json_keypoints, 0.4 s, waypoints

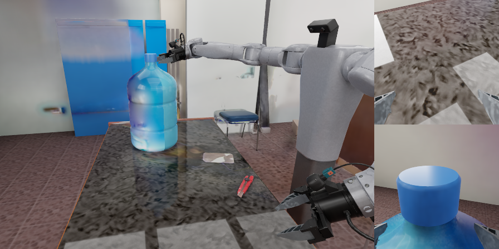R 613 -469 452, 90 36 -26, 37 -93 0, 82. L 350 395 174, 73 -33 -60, -40 -92 2, 83. Camera 619 801 571, -12 -93 -34, -99 13 0
{"right": {"points": [505.8, -512.3, 483.4, 594.6, -422.0, 452.6, 632.4, -516.7, 452.3]}, "left": {"points": [262.2, 434.4, 245.7, 329.5, 348.0, 174.8, 370.2, 442.1, 172.8]}}

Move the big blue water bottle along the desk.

{"right": {"points": [535.0, -499.7, 472.9, 623.7, -409.3, 441.9, 661.5, -504.0, 441.4]}}
